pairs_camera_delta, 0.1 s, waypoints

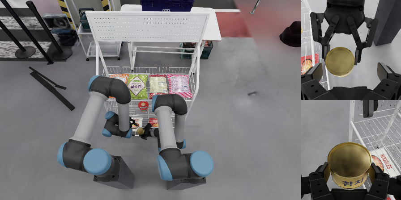R -77 294 1465, -67 13 73, 36 -81 47, 58. L -132 267 1409, 67 52 53, -24 83 -51, 85. Camera 1033, 0 -53 -85

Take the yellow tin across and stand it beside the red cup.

R: position x=-1 y=+4 z=-6 rotation rx=-0.5 ry=-1.4 rz=-2.2 grip=-40 | L: position x=+0 y=+0 z=-1 rotation rx=+0.2 ry=-0.1 rz=-0.1
